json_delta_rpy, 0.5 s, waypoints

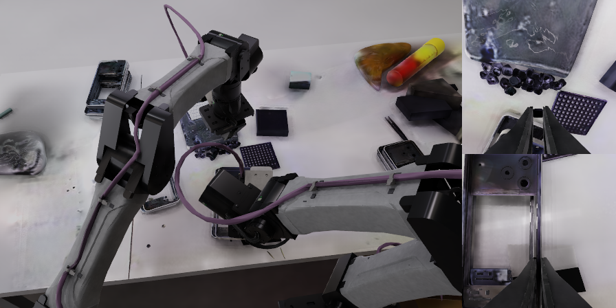R 198 -105 40, 48 -9 -87, -16 -99 1, 4. L 401 -77 64, 6 -1 -100, 34 -94 3, 9. Camera -123 -8 706, 59 -9 -81, -14 -99 0

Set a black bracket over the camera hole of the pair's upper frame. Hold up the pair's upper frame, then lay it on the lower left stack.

{"right": {"position": {"x": 35.5, "y": 43.9, "z": 42.2}, "rotation": {"roll": -0.1, "pitch": -0.3, "yaw": 5.7}, "grip": 0.00}, "left": {"position": {"x": 15.7, "y": 86.6, "z": 37.4}, "rotation": {"roll": 2.1, "pitch": 1.0, "yaw": -4.2}, "grip": 0.04}}
